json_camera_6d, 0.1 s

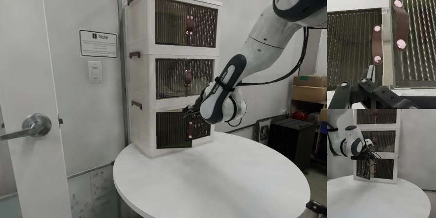R 139 33 977, -35 43 83, -90 9 -42, 87. Camera 486, 0 -97 -23
{"arm": {"position": [0.139, 0.033, 0.977], "rotation": [0.253, 0.898, -0.361, -0.903, 0.085, -0.421], "gripper": 0.087}}

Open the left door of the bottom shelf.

{"arm": {"position": [0.131, 0.031, 0.967], "rotation": [0.284, 0.891, -0.355, -0.888, 0.104, -0.449], "gripper": 0.087}}
